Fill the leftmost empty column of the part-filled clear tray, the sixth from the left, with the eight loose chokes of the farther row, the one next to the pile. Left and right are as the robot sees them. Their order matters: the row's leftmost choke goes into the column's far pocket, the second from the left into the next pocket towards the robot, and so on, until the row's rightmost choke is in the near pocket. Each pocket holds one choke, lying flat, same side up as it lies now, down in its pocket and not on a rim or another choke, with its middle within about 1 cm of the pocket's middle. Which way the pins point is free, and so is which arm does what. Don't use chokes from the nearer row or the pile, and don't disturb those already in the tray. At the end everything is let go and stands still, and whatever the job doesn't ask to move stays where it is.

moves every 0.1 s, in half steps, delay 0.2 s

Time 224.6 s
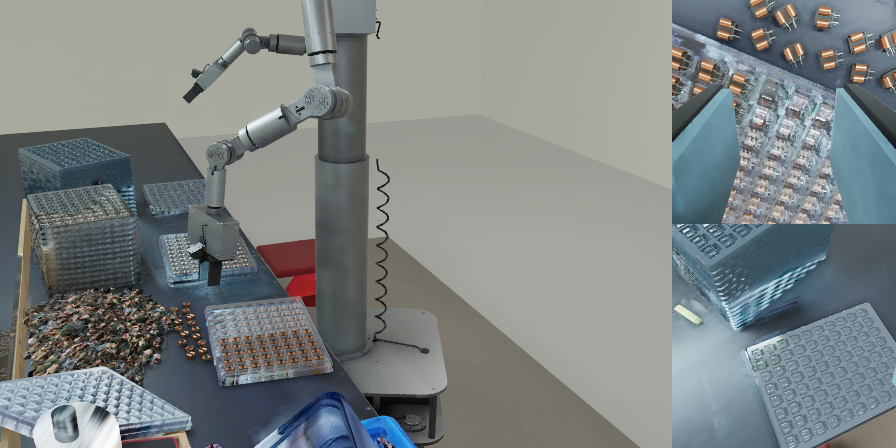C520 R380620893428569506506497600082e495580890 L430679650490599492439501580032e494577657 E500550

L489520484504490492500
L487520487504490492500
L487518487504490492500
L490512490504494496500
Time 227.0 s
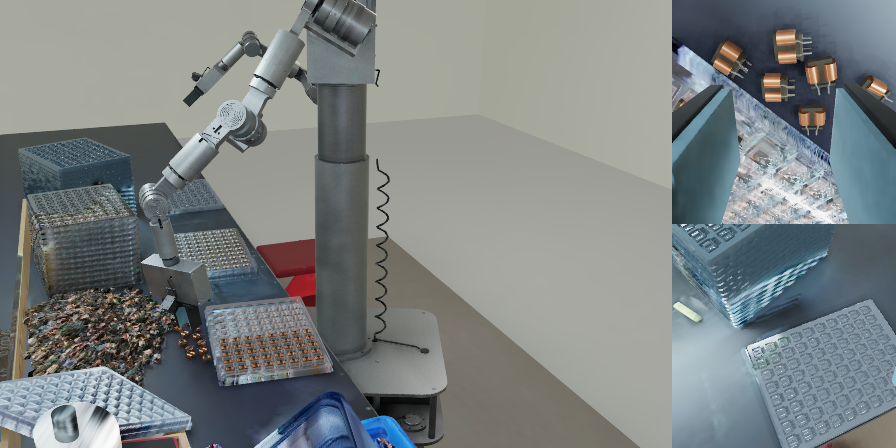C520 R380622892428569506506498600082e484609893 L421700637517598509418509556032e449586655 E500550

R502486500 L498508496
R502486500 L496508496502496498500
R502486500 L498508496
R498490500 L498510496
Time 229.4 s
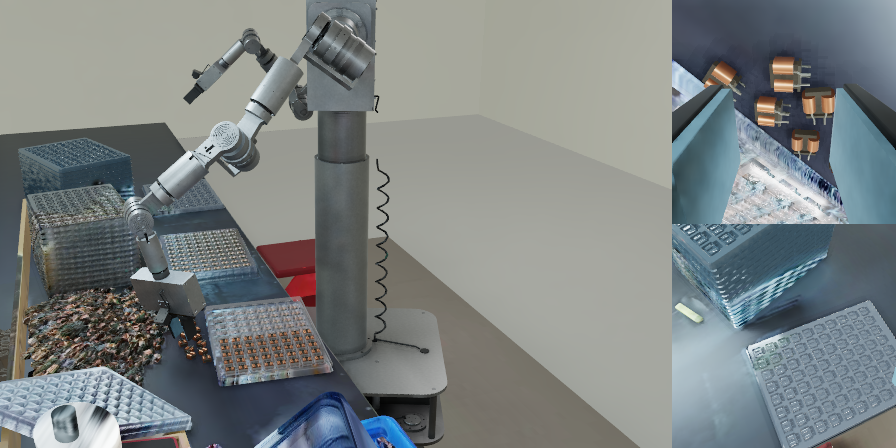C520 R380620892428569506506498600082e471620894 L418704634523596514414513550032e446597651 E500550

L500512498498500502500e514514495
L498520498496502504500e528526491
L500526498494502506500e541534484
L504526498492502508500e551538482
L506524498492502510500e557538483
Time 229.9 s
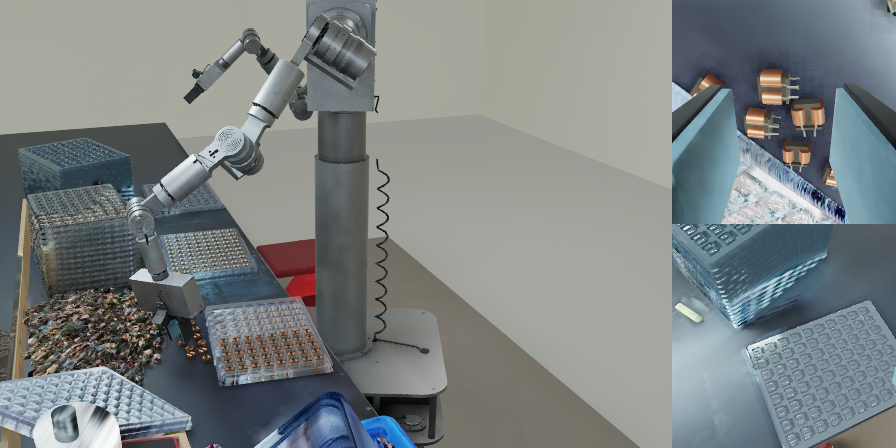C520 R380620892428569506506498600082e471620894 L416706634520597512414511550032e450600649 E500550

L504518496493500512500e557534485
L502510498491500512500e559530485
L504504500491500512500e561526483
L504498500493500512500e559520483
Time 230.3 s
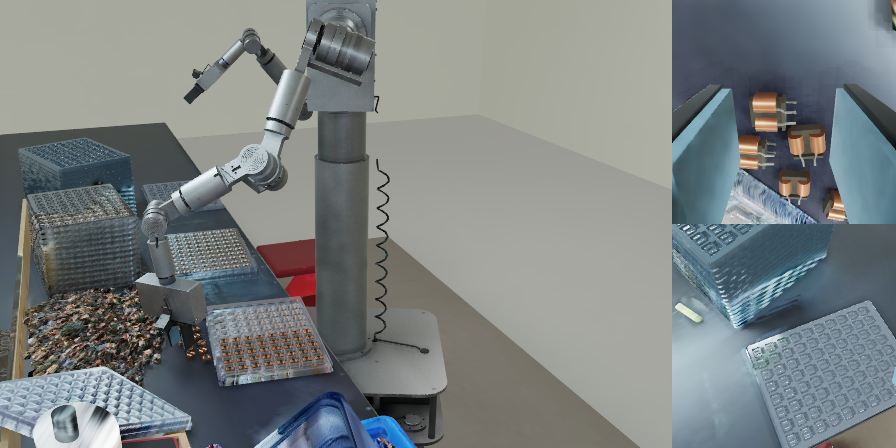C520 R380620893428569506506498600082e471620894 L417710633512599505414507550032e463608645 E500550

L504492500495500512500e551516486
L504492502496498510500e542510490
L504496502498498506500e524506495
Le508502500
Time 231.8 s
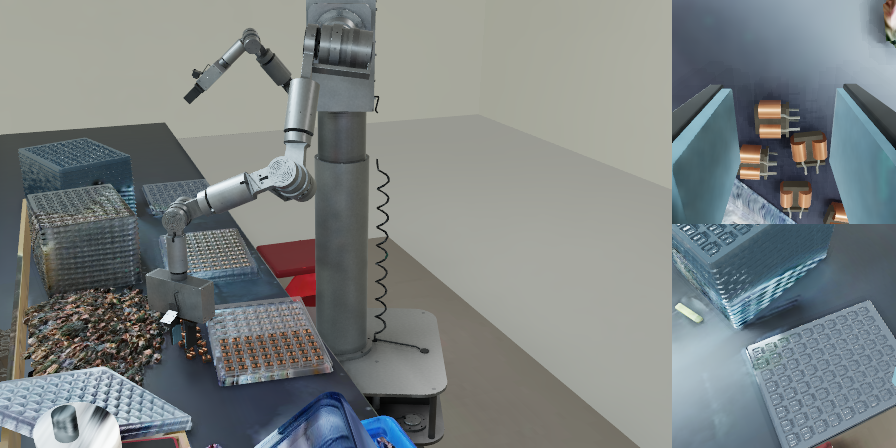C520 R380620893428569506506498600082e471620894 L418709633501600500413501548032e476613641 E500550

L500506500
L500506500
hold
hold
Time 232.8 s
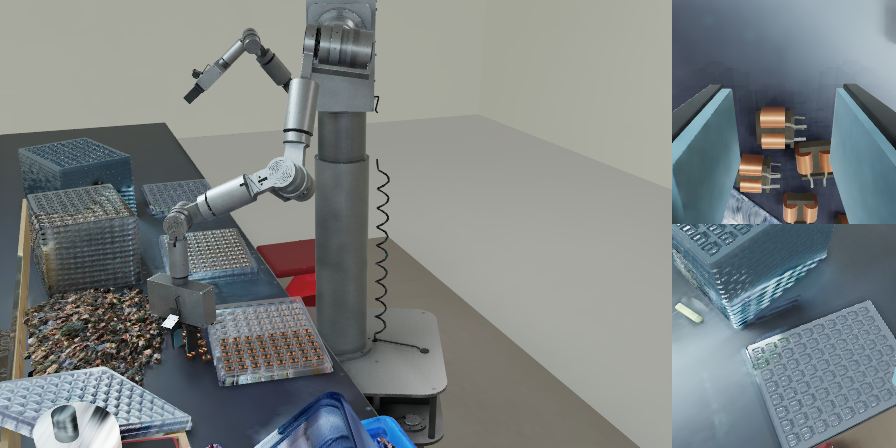C520 R380620893428569506506498600082e471620894 L418713633501600499412501548032e475614642 E500550

L500524500
L500520502
L500516502
L500510500
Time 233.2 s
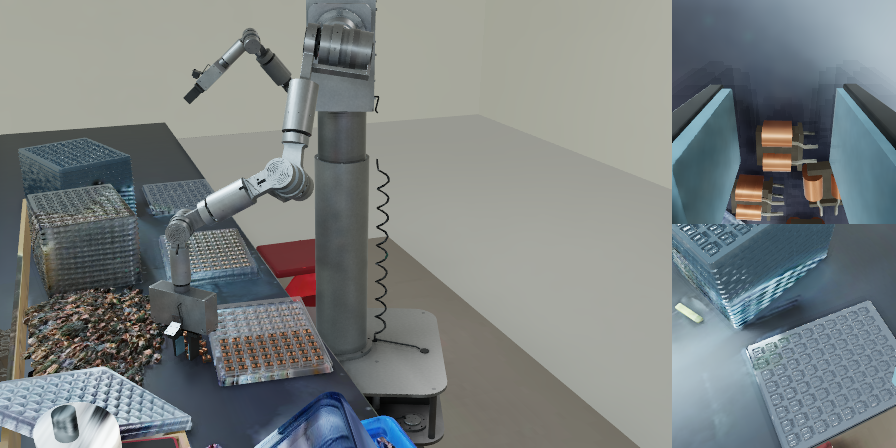C520 R380620892428569506506498600082e471620894 L419717633501600499412501547032e474614644 E500550

L500506500
L500502500500500500484
L500500500500500500484
L500502500500500500493
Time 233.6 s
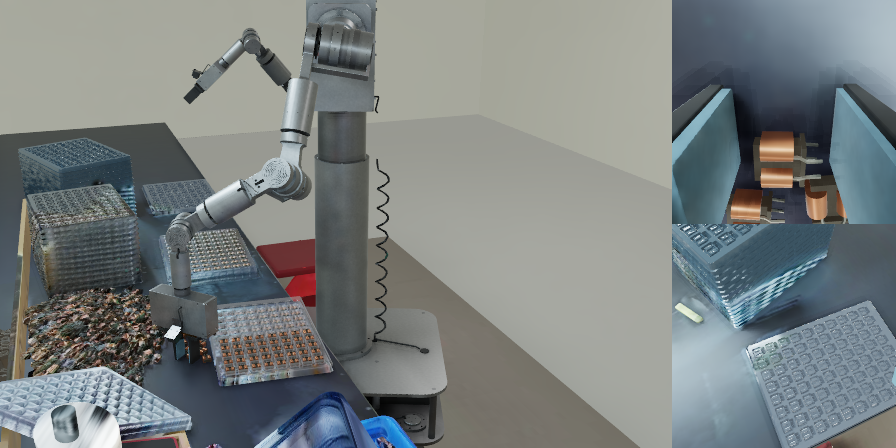C520 R380620892428569506506498600082e471620894 L419718633501600499412501547028e473615645 E500550

hold
hold
hold
L500488500500500500506
L500476500
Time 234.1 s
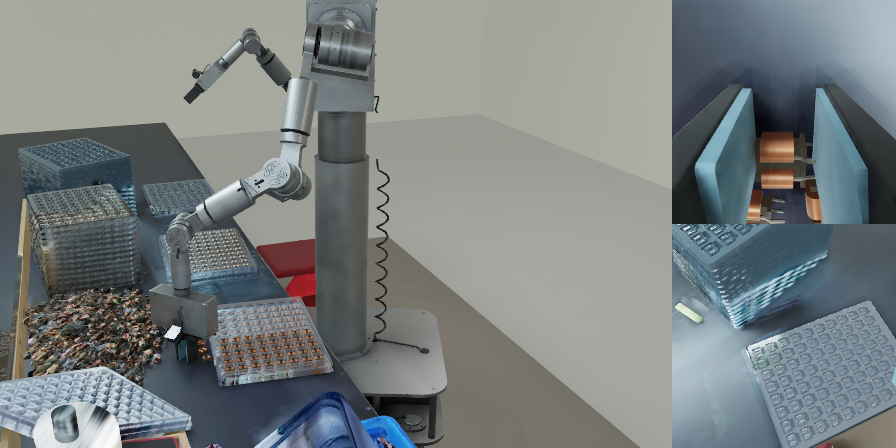C520 R380620892428569506506498600082e471620894 L419718633501600499412501547020e473615645 E500550

L500474500
L500480500
L506482504500506500500
L512480507500512500500
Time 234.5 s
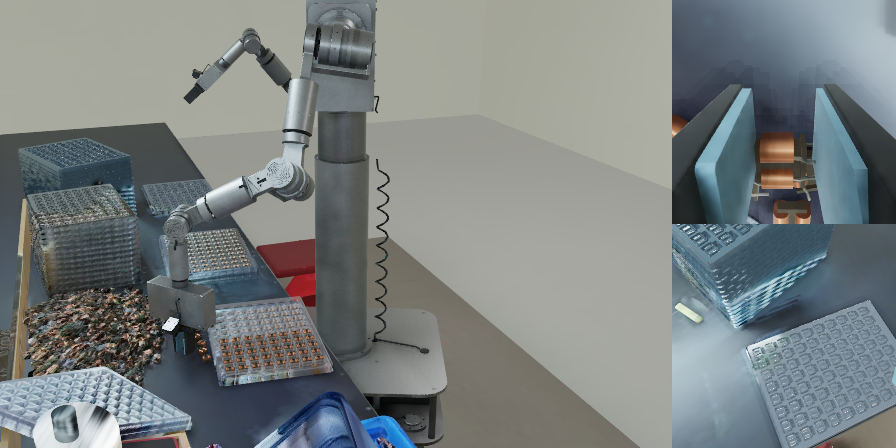C520 R380620893428569506506498600082e471620894 L417713634500600500412500548020e475614643 E500550

L514480509500512500500
L510486508500508500500
L512486505500508500500
L514482509500512500500
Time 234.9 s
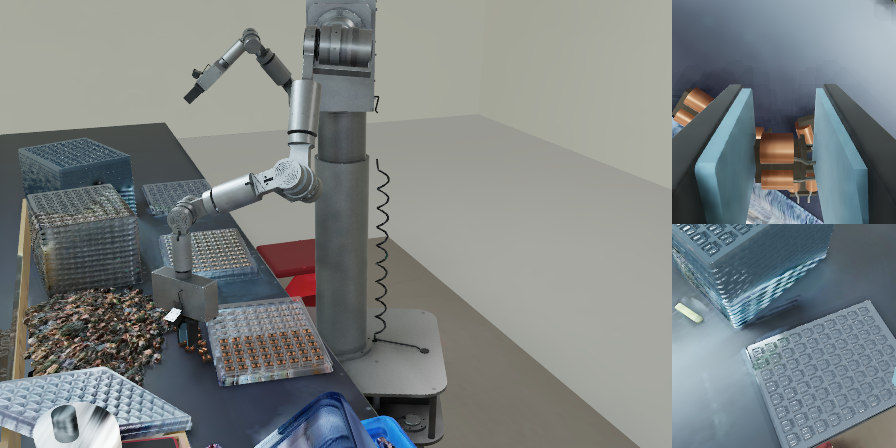C520 R380620893428569506506498600082e471620894 L420709636500600500416500554020e480614640 E500550

L514482509500512500500
L512486507500510500500
L506496502
hold
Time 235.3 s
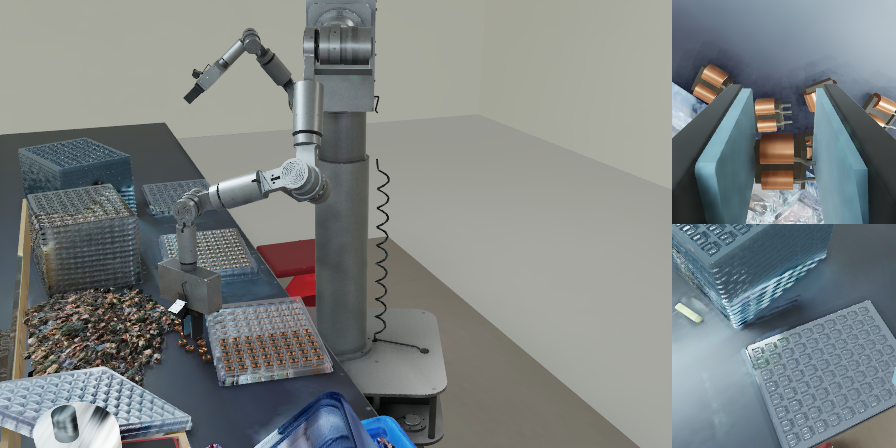C520 R380620893428569506506498600082e471620894 L422705637500600500420500560020e483613638 E500550

hold
hold
L508504506498508500500e508504502
L533510523498532498500e530512503
L560516543500556498500e554518506
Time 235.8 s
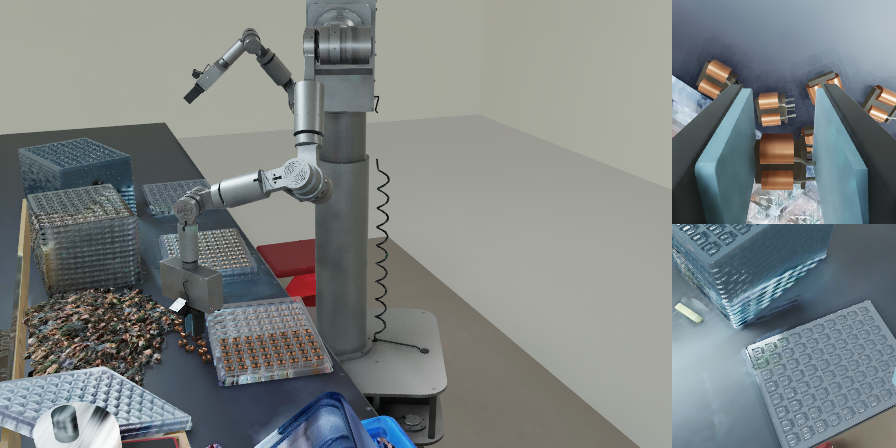C520 R380620893428569506506498600082e471620894 L423705638500600499422500562020e485613637 E500550

L577516555500566498500e572520507
L581510556502566500500e574516507
L570504549502558500500e566510505
L547502532502536500500e542506504
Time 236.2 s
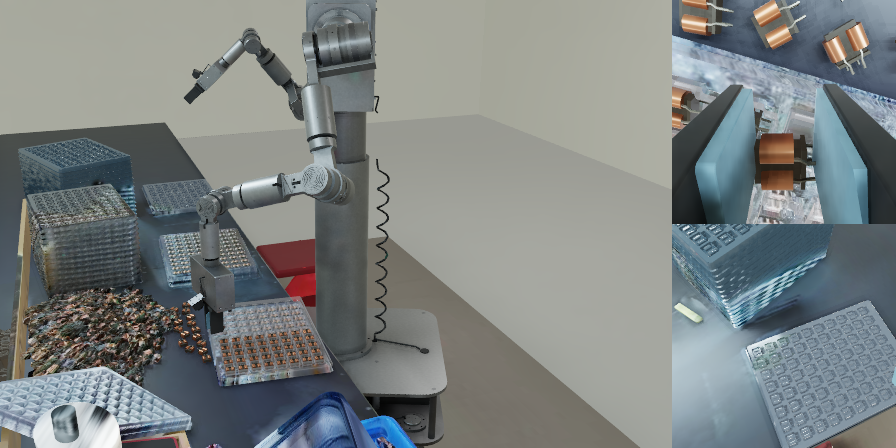C520 R381620893428569506506498600082e471620894 L435707647500600498455501589020e495616638 E500550

L519502511502512500500e516502501
L506502502
hold
hold
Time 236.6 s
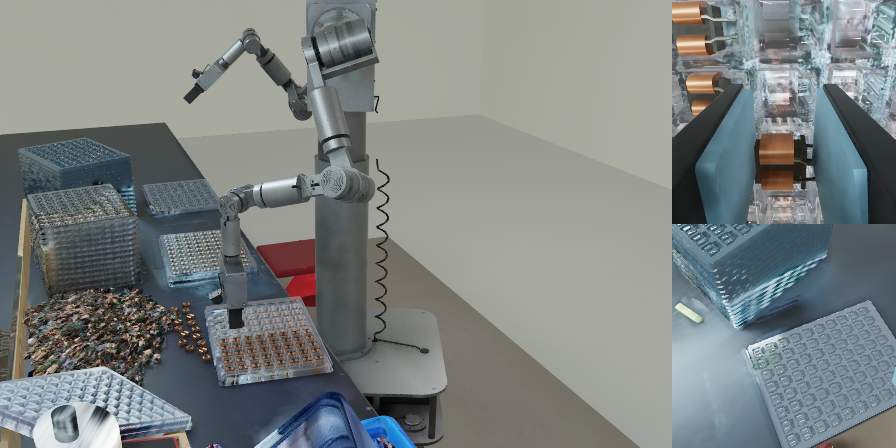C520 R380620892428569506506498600082e471620894 L444707652500600499476501597020e504617639 E500550

hold
L498502500
L498504500
L500506500
L500506500
L500506500
L500506500
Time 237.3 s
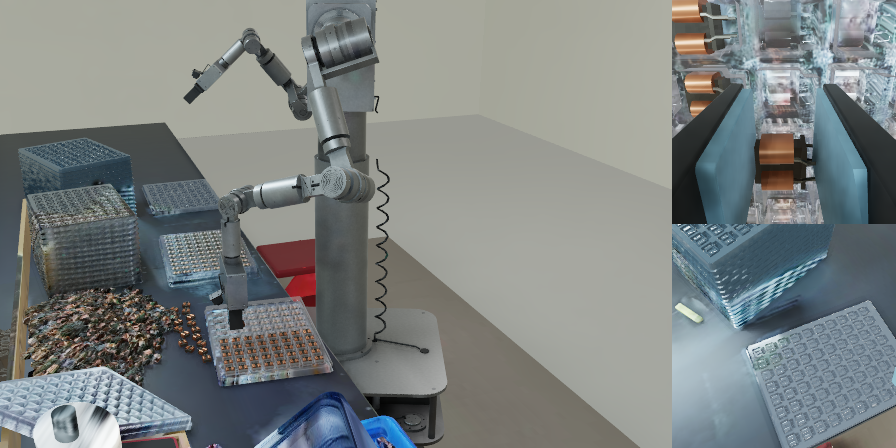C520 R380620892428569506506498600082e471620894 L444708652500600499476501597020e504617639 E500550

L500504500
hold
hold
hold
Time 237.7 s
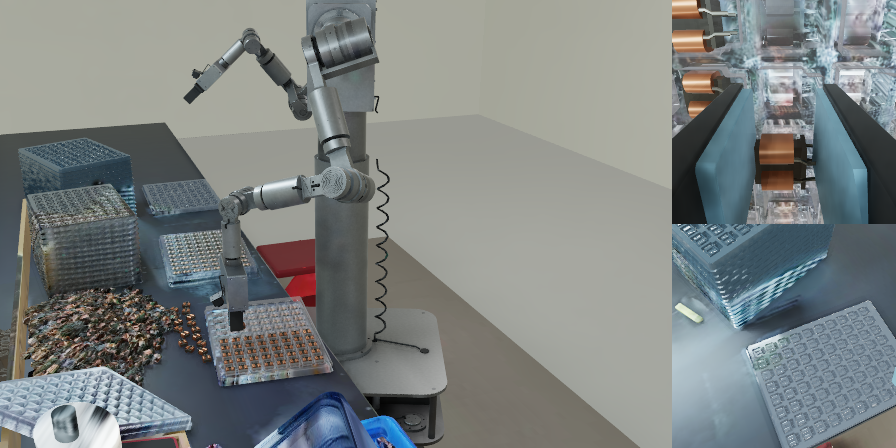C520 R380620892428569506506498600082e471620894 L444709652500600499475501597020e504617639 E500550

hold
L488502499
L476504495
L472502495
L472502495
L474502495
L476500495
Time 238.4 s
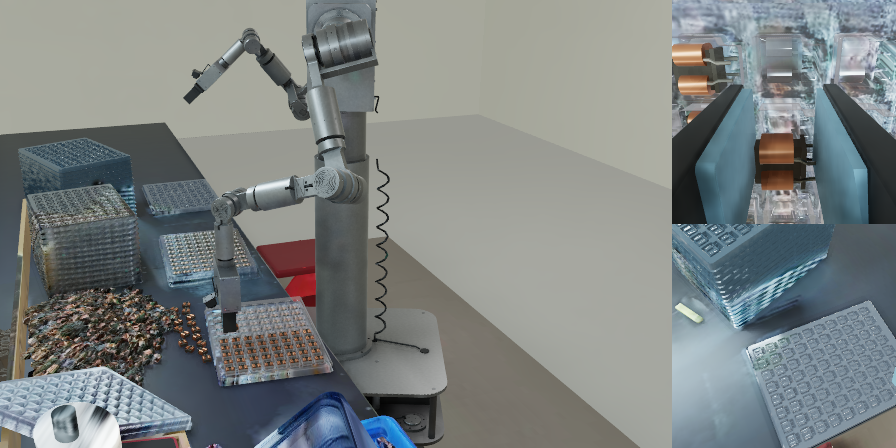C520 R380620892428569506506498600082e471620894 L440709651500600499476501597020e500618640 E500550

L478500495
L480502495
L484502497
L494506500
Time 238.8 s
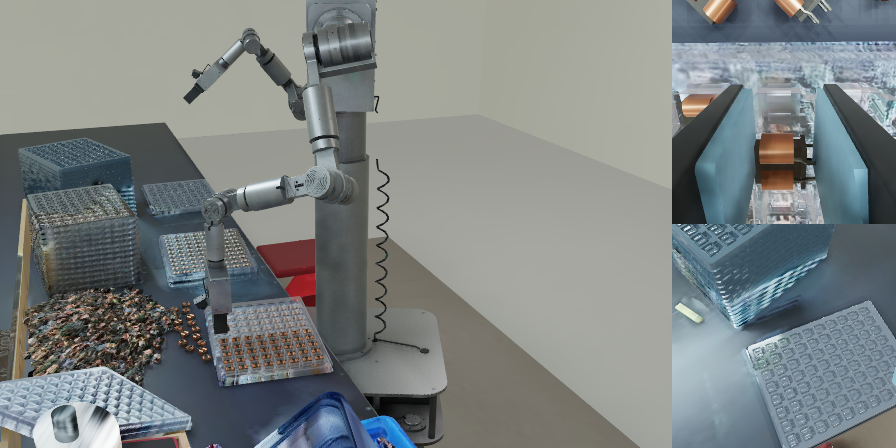C520 R380620892428569506506498600082e471620894 L435709649500600499475501597020e495618640 E500550

L498510500
L500512500
L500510500
L500508500
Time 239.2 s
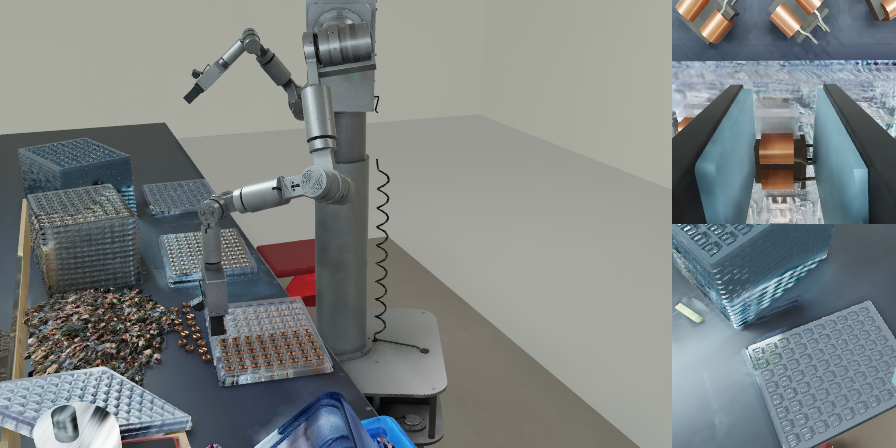C520 R380620892428569506506498600082e471620894 L434711649500600499475501597020e493618641 E500550

L500504500
L500502500500500500514
L500502500498500500512
hold
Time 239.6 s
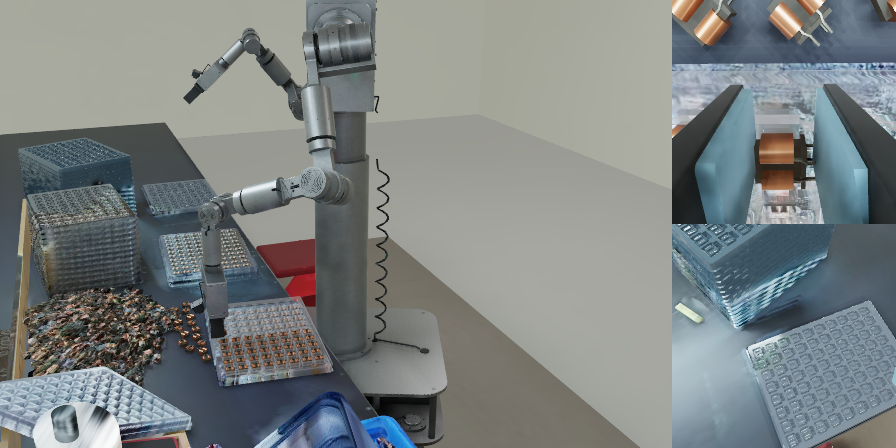C520 R380620892428569506506498600082e471620894 L434712649500600499475501597023e493618641 E500550

hold
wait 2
L500488500
L500476500
L500474500
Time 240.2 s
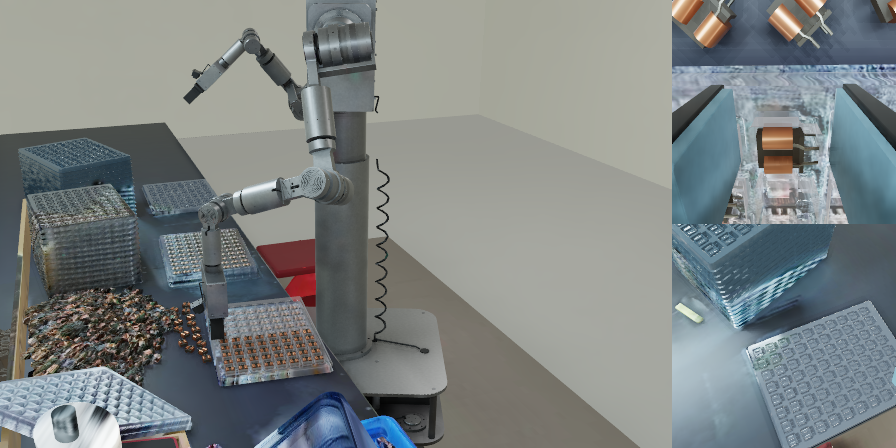C520 R380620892428569506506498600082e471620894 L433711650500600499476501597032e493618641 E500550

L500478500
L500490500
hold
hold
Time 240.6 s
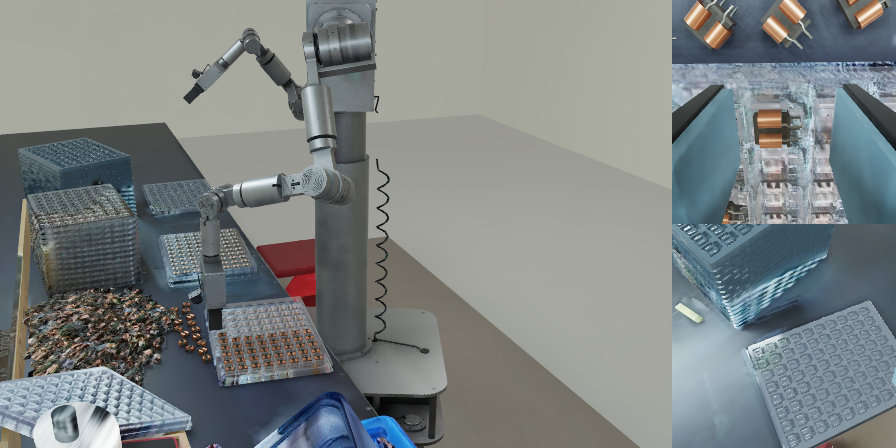C520 R380620892428569506506498600082e471620894 L433706650499600499476501597032e494617640 E500550

hold
L492504494500492500500e492500500
L473508479500474500500e472500505
L451508466500454500500e452500510
L436506461500442500500e437496515
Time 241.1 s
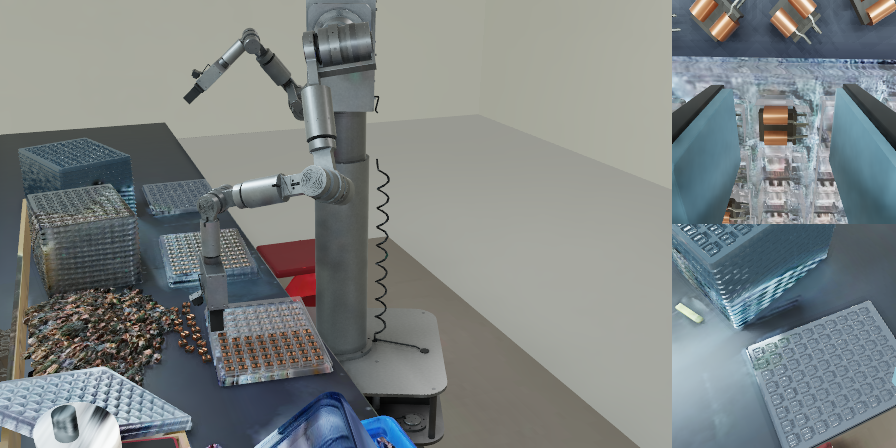C520 R380620892428569506506498600082e471620894 L433707650501600499473501596032e493617640 E500550

L434504461500440500500e435492515
L445500470500448502500e444492512
L461496484500468502500e464494507
L486498495500490500500e486498503
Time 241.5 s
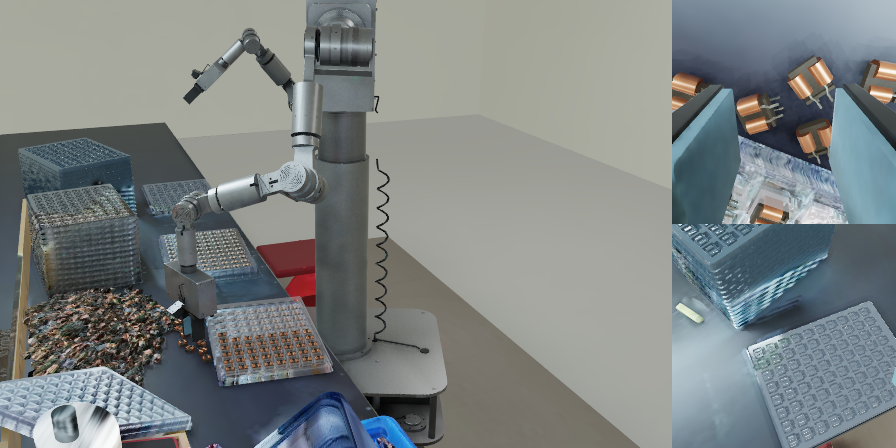C520 R380620892428569506506498600082e471620894 L420708640501600499433502574032e481616642 E500550

L496500500
hold
hold
hold
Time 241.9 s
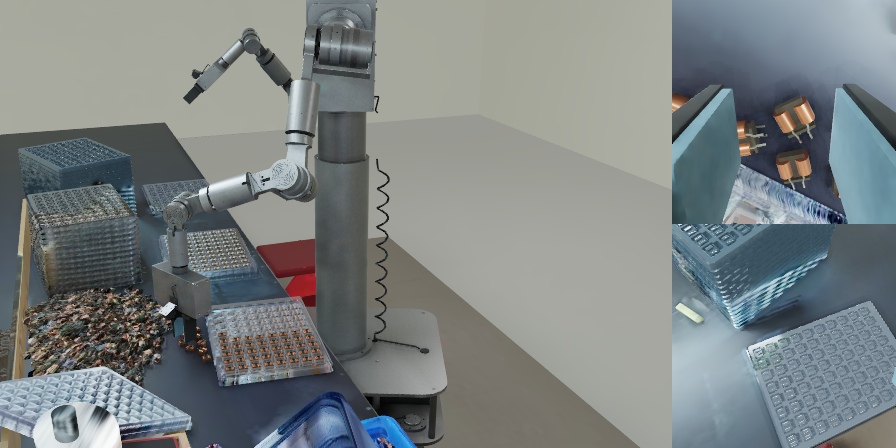C520 R380620892428569506506498600082e471620894 L417708639501600499427501568032e477615643 E500550

L500502500
L500504500
L500506500
L500506500
L500506500
L500506500
L500506500
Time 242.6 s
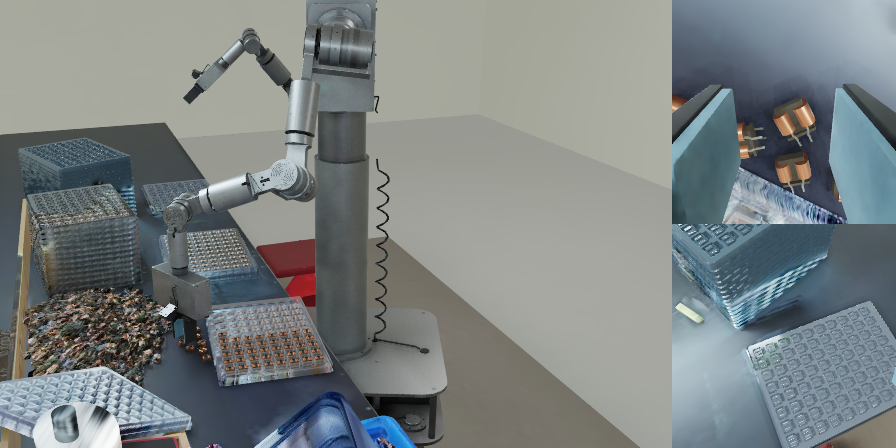C520 R380620892428569506506498600082e471620894 L417709639501600499426501567032e477615644 E500550

L500508500
L500508500
hold
hold
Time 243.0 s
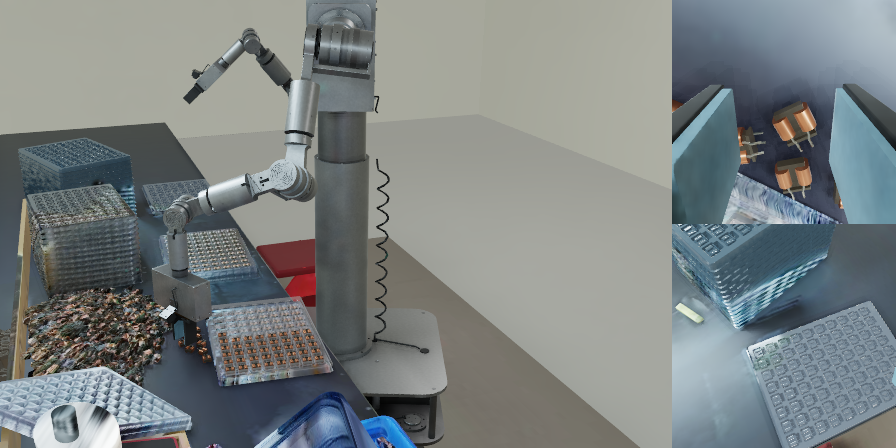C520 R380620892428569506506498600082e471620894 L417710639501600499426501567032e476615644 E500550

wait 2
L500506498500488500500
L498510496500474500500
L498510496500472500500
L498510496500474500500
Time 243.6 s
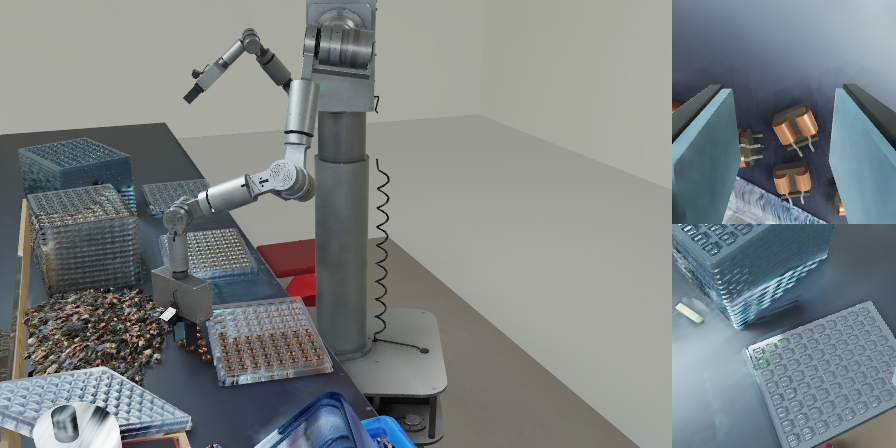C520 R380620892428569506506498600082e471620894 L417711638501600499422501563032e476616645 E500550

L498512496500472500500
L498512496500472500500
L498518498500486500500
L498524500
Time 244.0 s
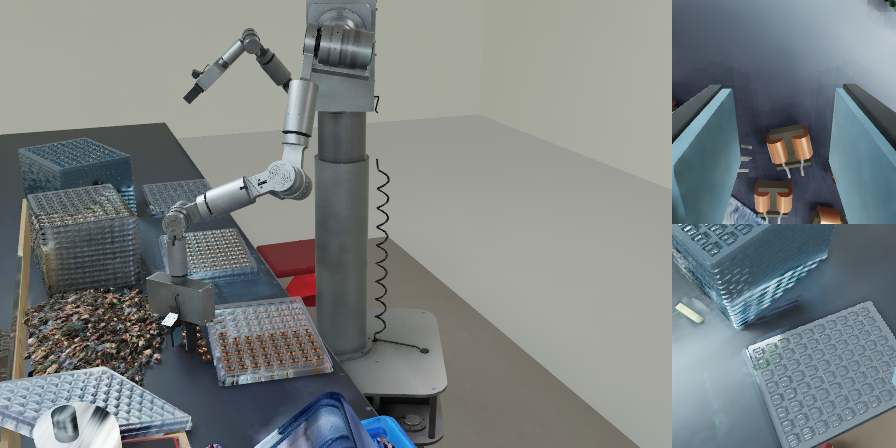C520 R380620892428569506506498600082e471620894 L417713637501600499410501544032e474617648 E500550

L500520500
L500514500
L502508500
L500506500
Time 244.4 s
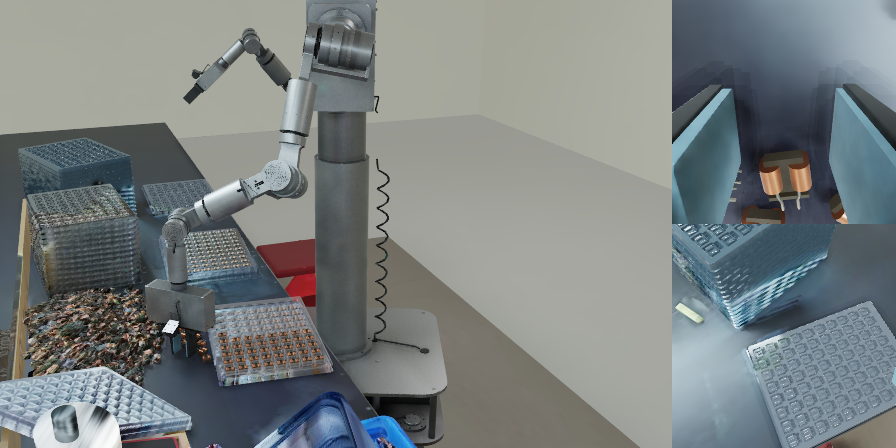C520 R380620892428569506506498600082e471620894 L416717637501600499409501540032e472617650 E500550

L504504504
L508502508
L510502510
L509502512
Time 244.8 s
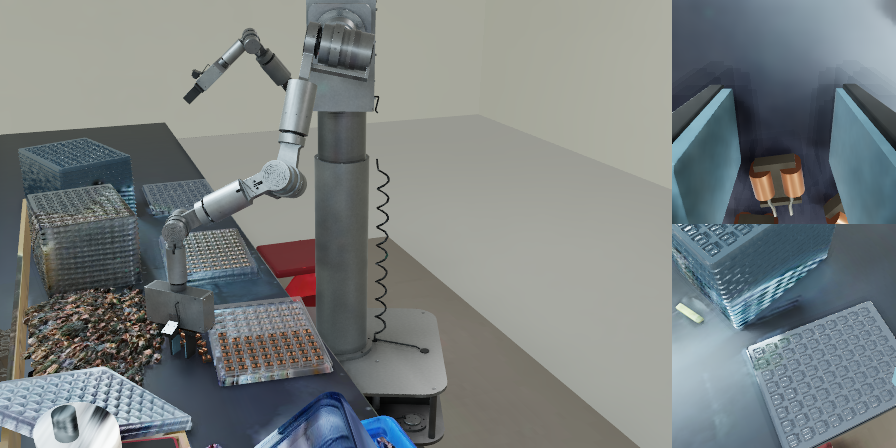C520 R380620892428569506506498600082e471620894 L416718637500600499409501541032e472617650 E500550

L504502510
L502502504
L502502500500498500482
L502502500500498500482
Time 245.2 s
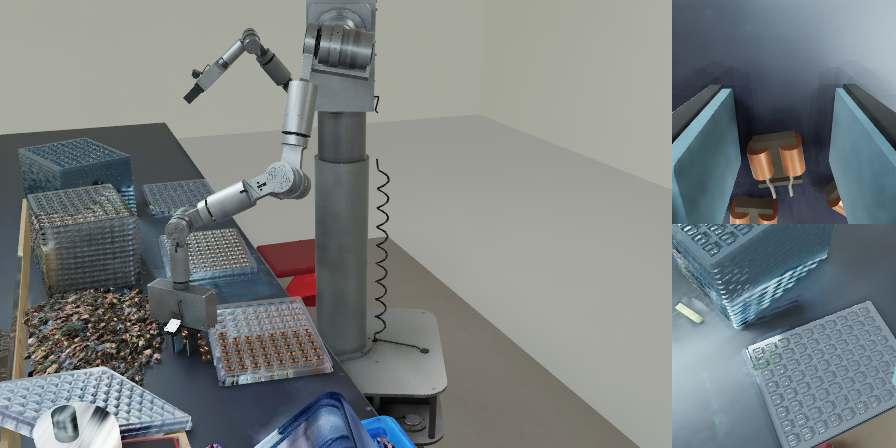C520 R380620892428569506506498600082e471620894 L417718639500600499409500541032e474618650 E500550

L500500500500500500493
hold
hold
hold
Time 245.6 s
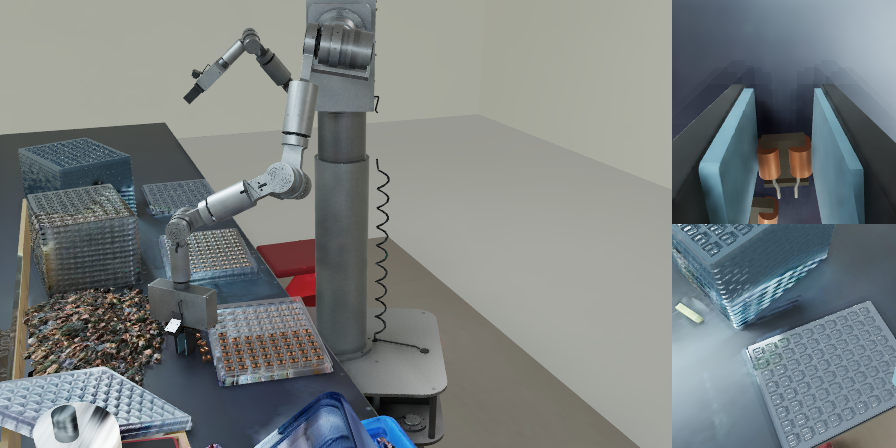C520 R380620892428569506506498600082e471620894 L417718640500600499409500540019e474618650 E500550

L500490500500500500506
L500478500
L500474500
L500478500
L508480502500494500500
L514480503500488500500
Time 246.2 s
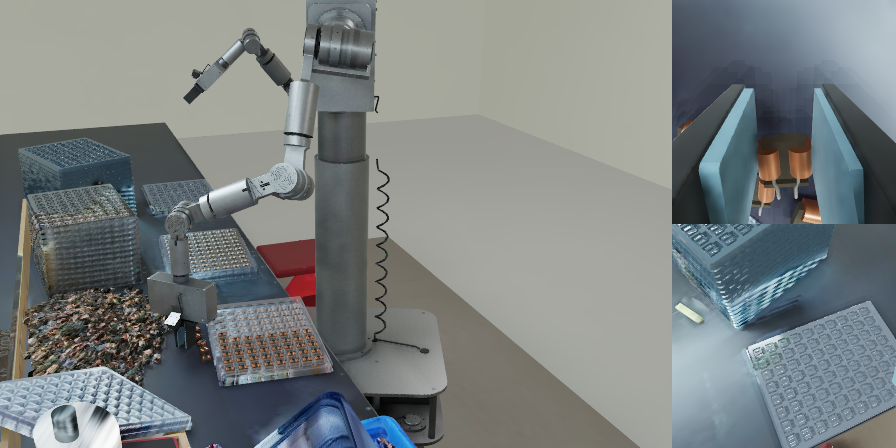C520 R380620892428569506506498600082e471620894 L417713640500600500409500541018e476618649 E500550

L516480505500488500500
L514486505500492500500
L514486505500490500500
L516482505500488500500
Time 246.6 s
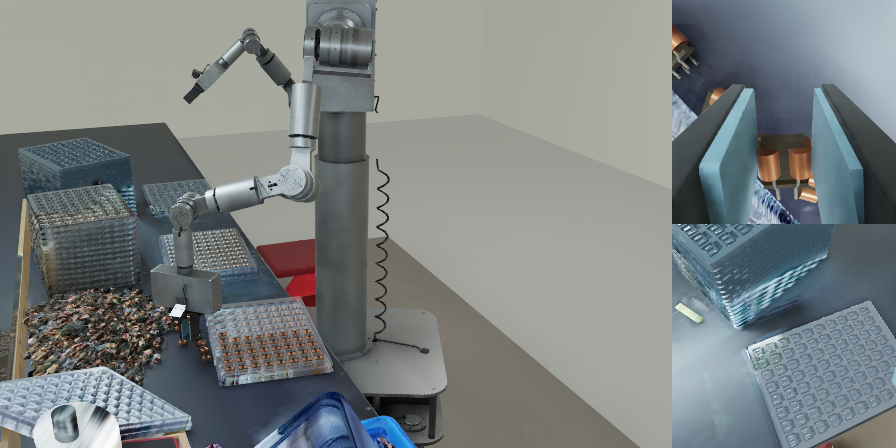C520 R380620892428569506506498600082e471620894 L419709641500600500406500534018e481619648 E500550

L516480505500488502500
L514484503500490500500
L508494502
hold
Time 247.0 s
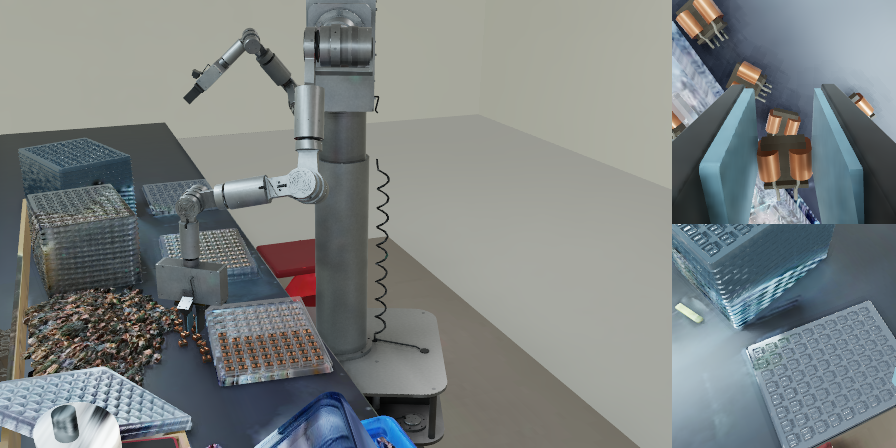C520 R380620892428569506506498600082e471620894 L423705642500600500403500525018e485620648 E500550

hold
hold
L502502498500498502500e506500498
L510502498498492502500e514500491
L520504497498486500500e521496485
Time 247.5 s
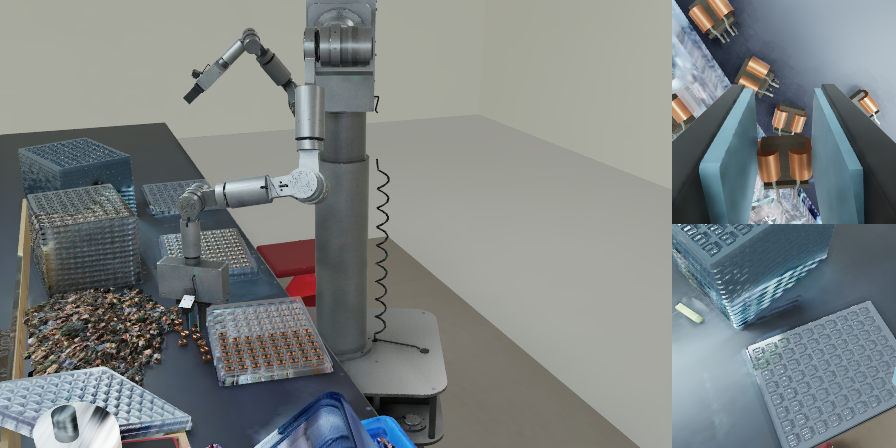C520 R380620892428569506506498600082e471620894 L424704642500600500403500524018e487620647 E500550

L528506499498480500500e529494481
L536508502498476502500e537492476
L542508506498474502500e541490474
L548508510500474500500e539488472
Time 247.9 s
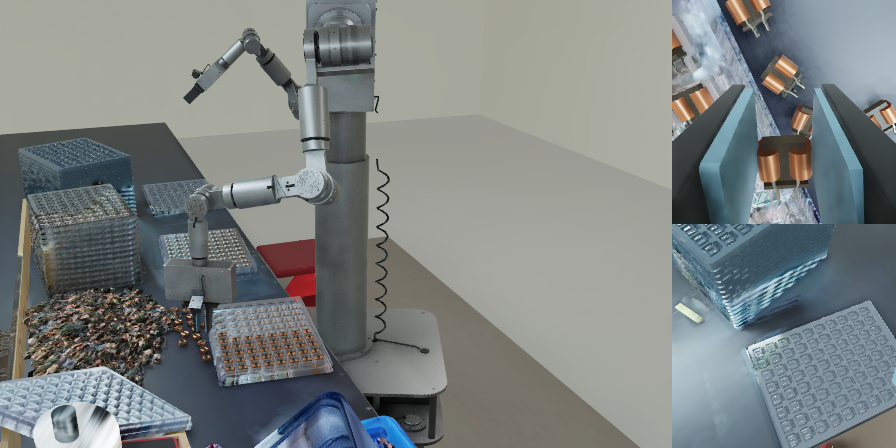C520 R380620892428569506506498600082e471620894 L428705642499600498401500511018e491619644 E500550

L549508516502476500500e537486472
L547506520502478498500e533486477
L543504520502480498500e527486481
L533504517502484500500e521490485
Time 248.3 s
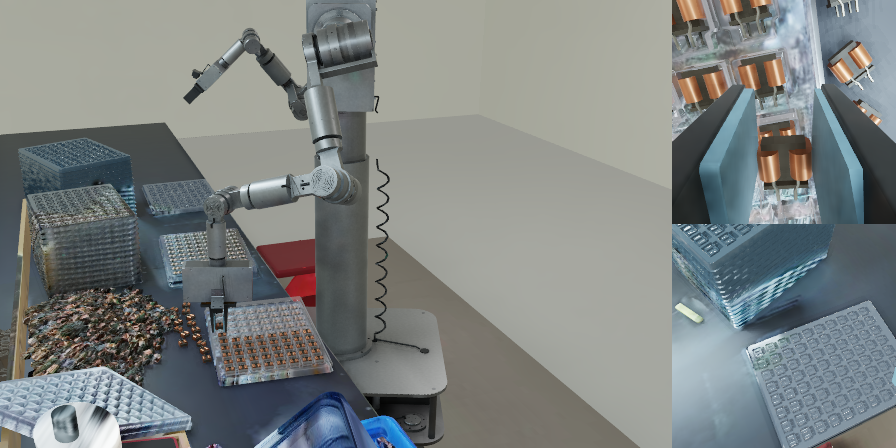C520 R380620892428569506506498600082e471620894 L437706645499600498400499491018e499617639 E500550

L522504509502492498500e514494491
L510502504e506498496
hold
hold
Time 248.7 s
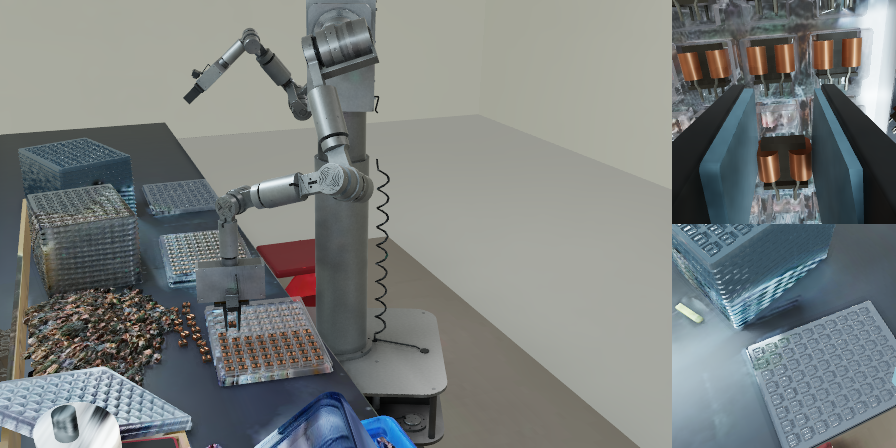C520 R380620892428569506506498600082e471620894 L443707647500600499402500482018e503615636 E500550

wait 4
L500502500
L500504500
L500506500
L500506500
L498506500
L498506500
L500506500
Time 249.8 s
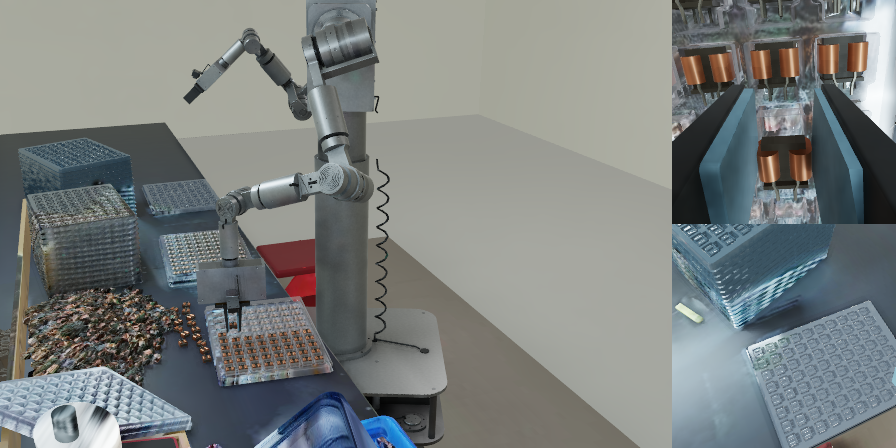C520 R380620892428569506506498600082e471620894 L444708647501600499402501481018e503615636 E500550

hold
hold
hold
hold
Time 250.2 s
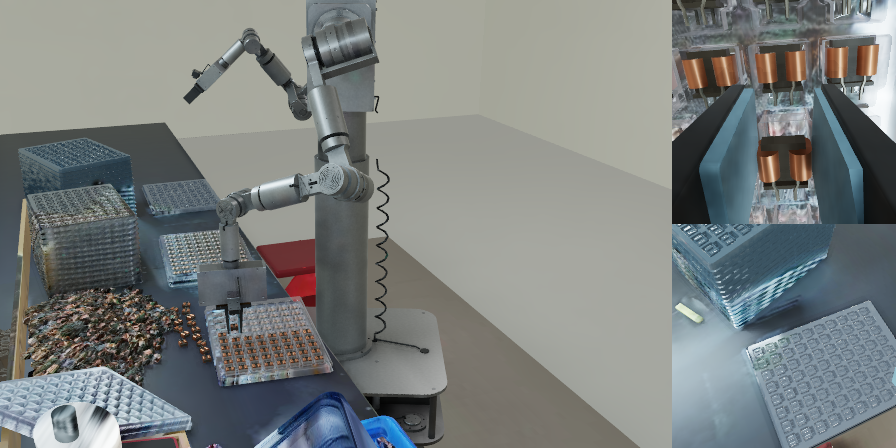C520 R380620892428569506506498600082e471620894 L444708647501600499402501481018e503615636 E500550

L498506504
L496512506
L498510506
L500510502
L500512500
L498508500
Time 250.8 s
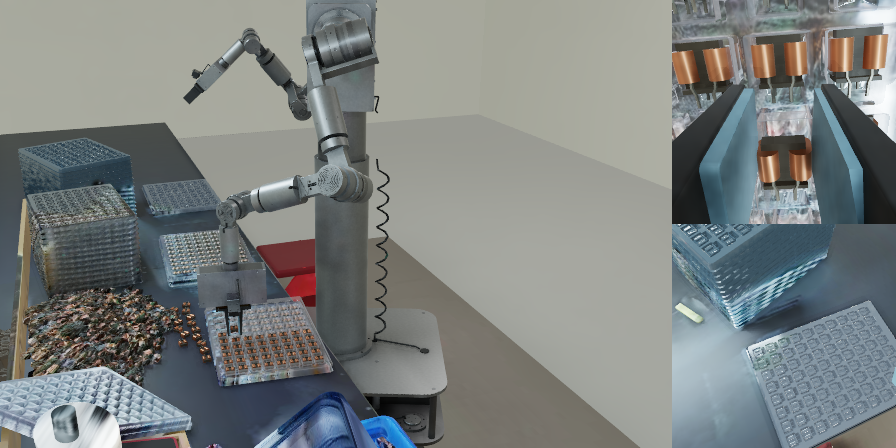C520 R380620892428569506506498600082e471620894 L444710648501600499402501482018e502616637 E500550

L500504500
L500502500500500502514
L500502500500500500512
hold
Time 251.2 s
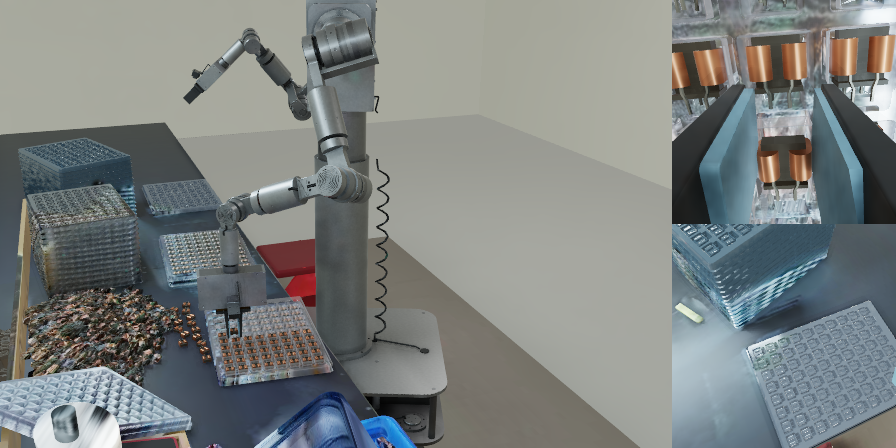C520 R380620892428569506506498600082e471620894 L443711648501600499402500482022e502616638 E500550

hold
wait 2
L500490500
L500478500
L500474500
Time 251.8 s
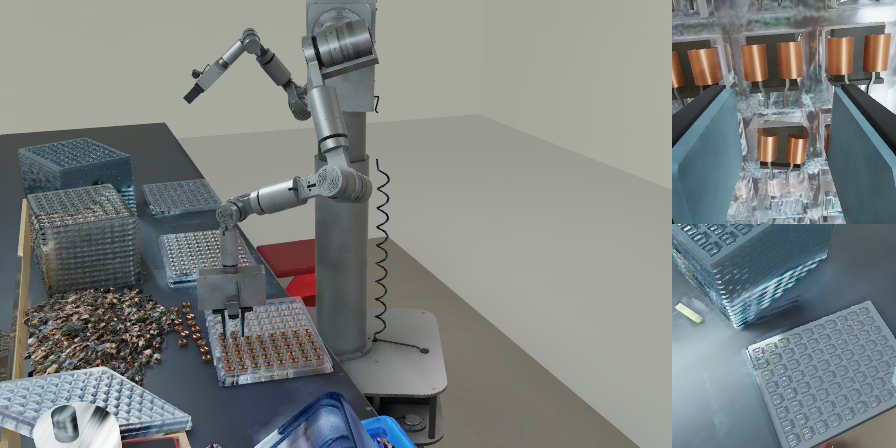C520 R380620892428569506506498600082e471620894 L443711648501600500402500482031e502616638 E500550

L500476500
L500488500
hold
hold
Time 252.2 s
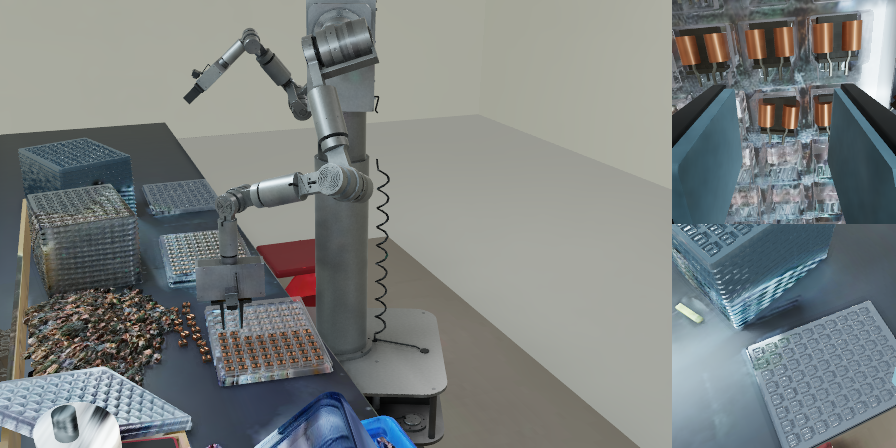C520 R380620892428569506506498600082e471620894 L443706649500600500402500482031e502615636 E500550

hold
L486504497500494502500e492506506
L451512488498480502500e463516522
L413516488498466500500e426524539
L386510499500460502500e400522548
